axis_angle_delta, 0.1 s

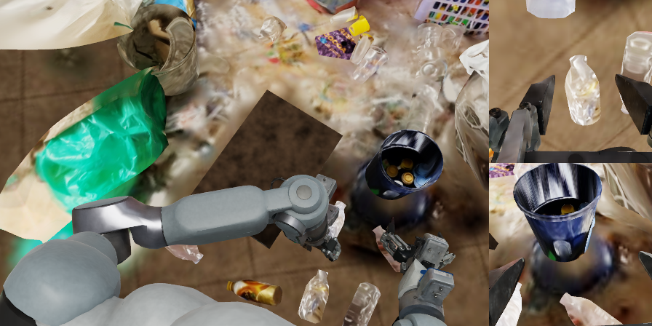R 422 -206 226, 79 13 -59, 18 -98 1, 101. L 282 -61 137, -8 -34 -94, 1 -94 34, 55. Camera 113 52 1189, 25 14 -96, 48 -88 0

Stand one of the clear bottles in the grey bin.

left position: -0.7 -1.4 -1.8; rotation: 0.42 0.89 0.18 5.7; gripper: 5.4
